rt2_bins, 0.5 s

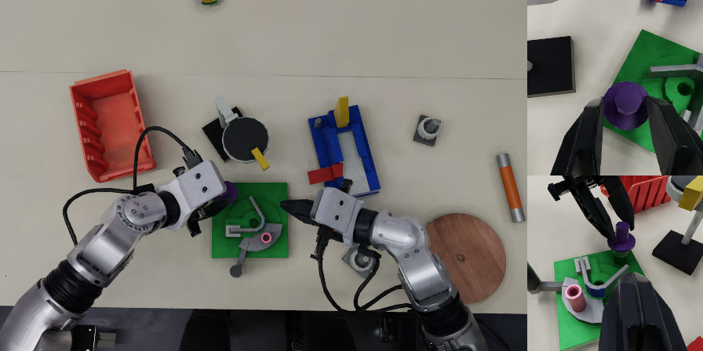R 264 0 104, 28 89 -36, 95 -30 0, 0. L 291 101 72, 34 -63 -70, -88 -47 -1, 29. Camera 146 33 851, 21 0 -98, 2 -100 0

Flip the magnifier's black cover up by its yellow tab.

0 154 137 134 132 125 131 255 125 135 138 129 127 128 162
